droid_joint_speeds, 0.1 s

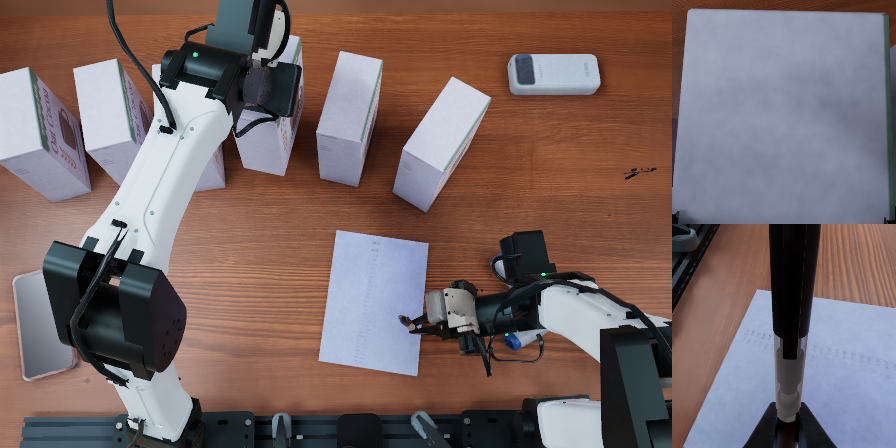R joints 5 87 23 -27 -61 -90, 152 -91 56, -7 87 -49, 100 7 -3, 10. L joints -17 111 103 -52 -3 -2, 470 124 207, 49 -9 -86, -22 -97 -2, 62. Camera 33 26 911, 31 0 -95, -1 -100 -1

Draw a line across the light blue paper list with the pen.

[0.72, -0.85, 0.23, -0.17, 1.01, 1.69, 1.00, 0.00, -0.01, -0.01, 0.00, -0.02, 0.01, 0.79]
